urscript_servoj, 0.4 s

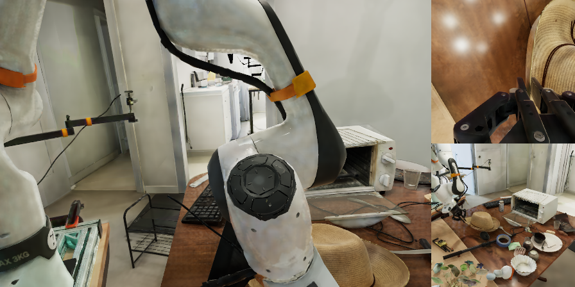R joints -10 26 -9 -138 84 151 -60, 445 -121 68, 30 35 -89, 55 70 46, 14. Camera 241 -475 489, 23 93 -28, 96 -26 -8
servoj([-0.1789, 0.4619, -0.1657, -2.4129, 1.4625, 2.6282, -1.0513])
rq_move(213)

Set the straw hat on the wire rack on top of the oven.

servoj([-0.1667, 0.3842, -0.1833, -2.4538, 1.3901, 2.6241, -0.9792])
rq_move(255)
